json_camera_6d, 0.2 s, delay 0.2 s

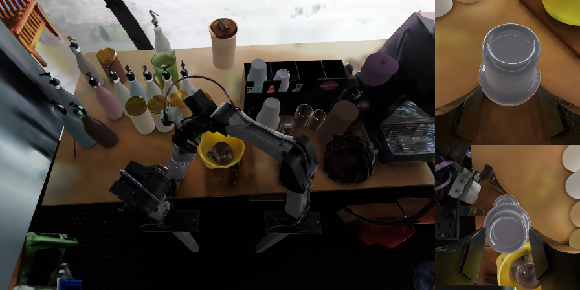R -127 -5 881, -75 35 56, 1 -84 54, 63. L -189 128 1033, 47 -62 63, 88 41 -25, 80. Camera 986, -2 -48 -88
{"right": {"position": [-0.127, -0.005, 0.881], "rotation": [-0.659, -0.410, -0.630, 0.013, -0.844, 0.536], "gripper": 0.063}, "left": {"position": [-0.189, 0.128, 1.033], "rotation": [0.100, -0.670, -0.736, 0.879, 0.406, -0.250], "gripper": 0.080}}

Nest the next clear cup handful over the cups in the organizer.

{"right": {"position": [-0.069, -0.078, 0.827], "rotation": [-0.572, -0.540, -0.618, 0.295, -0.838, 0.459], "gripper": 0.056}, "left": {"position": [-0.190, 0.128, 1.033], "rotation": [0.101, -0.670, -0.736, 0.879, 0.406, -0.249], "gripper": 0.074}}
